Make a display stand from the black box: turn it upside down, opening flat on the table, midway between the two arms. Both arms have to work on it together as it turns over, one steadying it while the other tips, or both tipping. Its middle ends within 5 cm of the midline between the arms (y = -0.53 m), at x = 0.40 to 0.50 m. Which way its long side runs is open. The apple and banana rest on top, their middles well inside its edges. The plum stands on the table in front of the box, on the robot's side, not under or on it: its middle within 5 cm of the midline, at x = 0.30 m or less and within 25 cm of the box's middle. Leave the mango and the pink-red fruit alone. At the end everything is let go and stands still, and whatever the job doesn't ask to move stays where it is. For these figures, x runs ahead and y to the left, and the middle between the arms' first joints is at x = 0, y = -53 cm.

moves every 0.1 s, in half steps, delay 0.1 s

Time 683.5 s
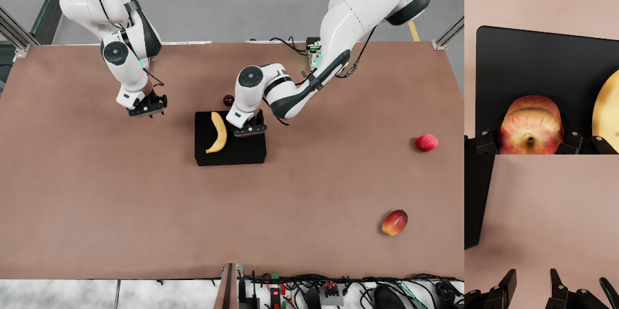C571 R418717372500600500405500470045e375585462 L512726357500600501401500485065e607606410

L502482502498500500524
L502470500498500500519
L504428500498500498506
L508390500
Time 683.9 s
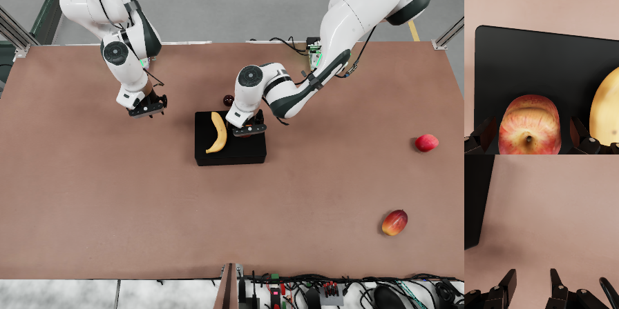C571 R418717372500600500405500470045e375585462 L511725357499600501401499484089e607606410

L528350502
L548328500498504496500
L602350499496506496500
L646382499496506494500
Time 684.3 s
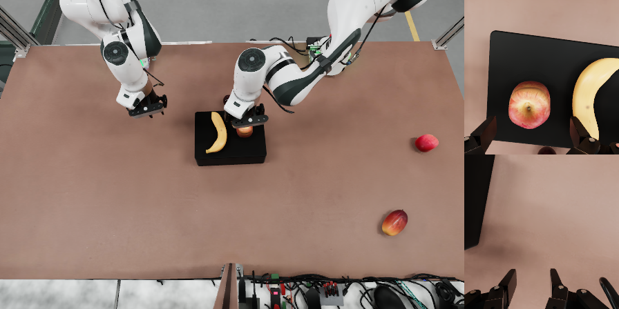C571 R418717372500600500405500470045e375585462 L511705357497600502401498483089e610600418

L684426503496504492500
L708456506496502490500
L706474510494502488500
L696480511490502488500
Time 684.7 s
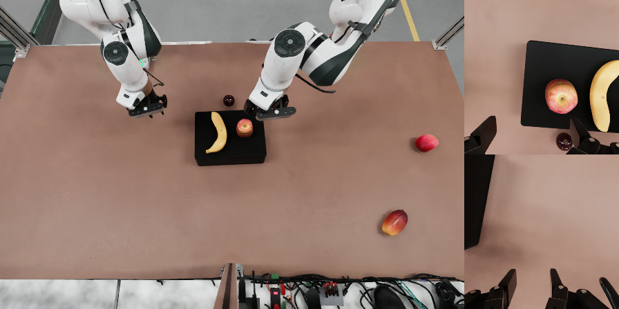C571 R418717372500600500405500470045e375585462 L527691356495600504401495485089e615590433

L656484511490500486500
L622486509490500488500e477488610
L580492509492500490500
L548498510496502494500
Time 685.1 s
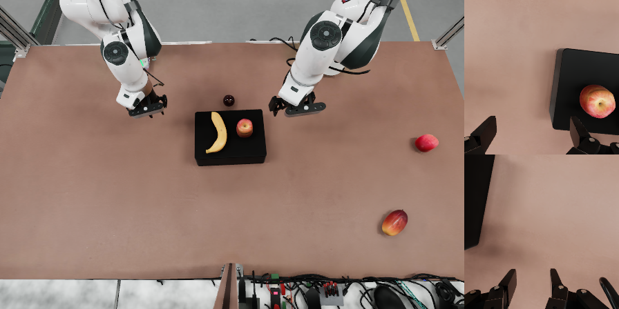C571 R418717372500600500405500470045e375585462 L550688356498600501401498484089e612585454

L530502510
L522504508
L522504506
L522504506
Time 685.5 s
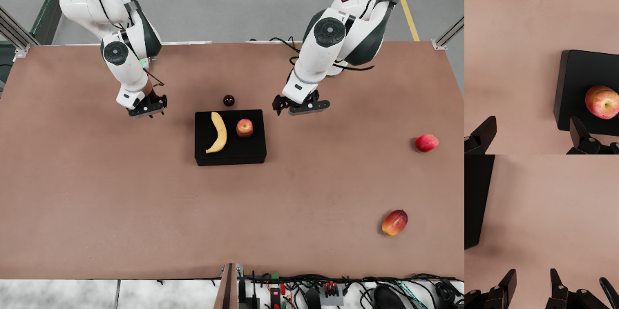C571 R418717372500600500405500470045e375585462 L552688357499600500401499484089e612585457

L520502506
L516500504
L510498504
L504496502
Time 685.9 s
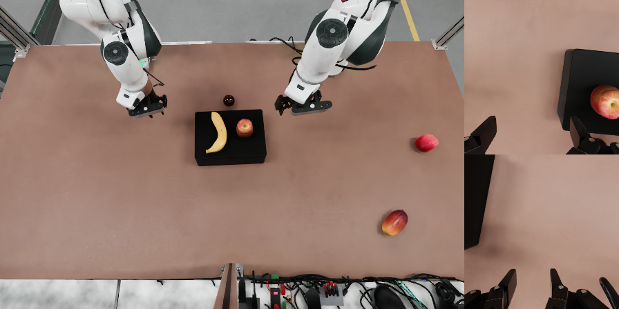C571 R418717372500600500405500470045e375585462 L555689357500600500401500485089e612585458

hold
hold
hold
L498504498
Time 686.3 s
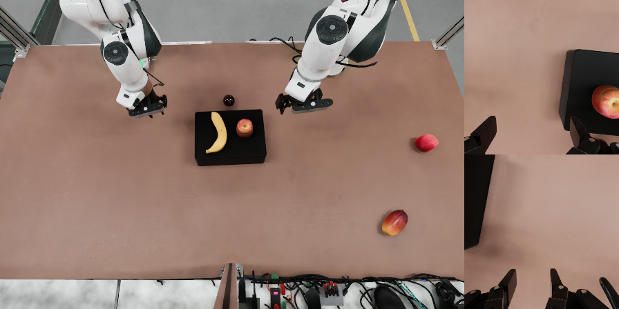C571 R418717372500600500405500470045e375585462 L555688358500600499401500485089e611585460

L498504498
L498502498
L496502498
L496502498
L496502498
L496502498
L496502498
L496502498
L496502498
L496502498
L496502498
L496502498
L496500498
L496500498
L498498498
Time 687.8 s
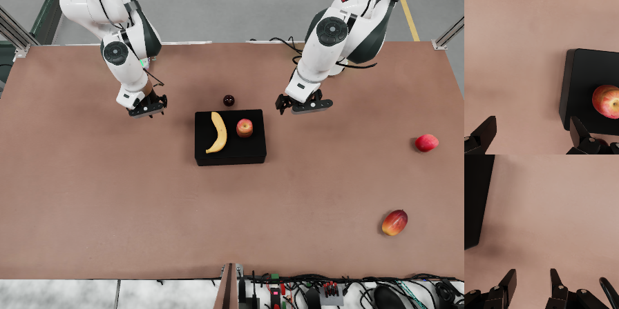C571 R418717372500600500405500470045e375585462 L555689358500600500401500485089e611585459

done
